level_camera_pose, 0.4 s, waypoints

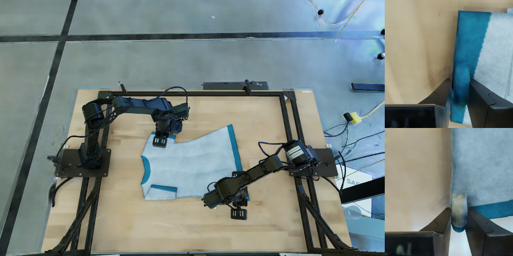R 229 1032 145, 44 90 -3, 10 -1 100, 12. L -132 1033 441, -11 99 0, -13 -1 -99, 12. Camera 1049, 1 91 41, 100 -1 0
R557758286544590497510499600012 L467758360489599500487499401012

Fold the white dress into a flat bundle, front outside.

R559757290544590499504499600000 L464758359489599500493499400000
